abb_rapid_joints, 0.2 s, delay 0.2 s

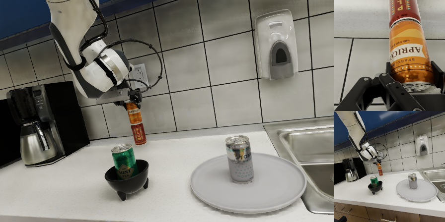R joints 5 29 9 -103 -42 167 42, 764 195 177, 61 4 -79, -8 100 -1, 58. Camera -40 -265 293, 92 35 -17, 32 -93 -19
MoveAbsJ [4.9,28.9,8.5,-102.7,-42.4,167.0,42.1], vmax, fine, tool0;
g_MoveTo 57.6;

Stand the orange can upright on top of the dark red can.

MoveAbsJ [4.9,29.3,8.3,-103.0,-42.3,168.0,42.3], vmax, fine, tool0;
g_MoveTo 87.2;
